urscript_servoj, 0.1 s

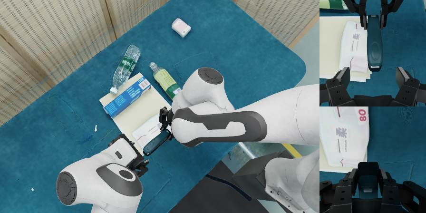R joints 8 0 20 -147 48 150 30, 401 8 139, -1 42 -91, -100 -3 0, 29. L joints -3 -15 -1 -152 -42 132 70, 400 135 202, 1 -50 -87, -100 -2 0, 65. Camera 277 148 1040, 23 -19 -95, -64 -77 0
servoj([0.1366, 0.0058, 0.3493, -2.5646, 0.8365, 2.6153, 0.5209]) # right
rq_move(169) # right
servoj([-0.0444, -0.2582, -0.0253, -2.6553, -0.7356, 2.2956, 1.2252]) # left
rq_move(60) # left

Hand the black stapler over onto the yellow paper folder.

servoj([0.1378, 0.0054, 0.3477, -2.5646, 0.8365, 2.6145, 0.5204]) # right
rq_move(255) # right
servoj([-0.0488, -0.2476, -0.0317, -2.6592, -0.7490, 2.3112, 1.2320]) # left
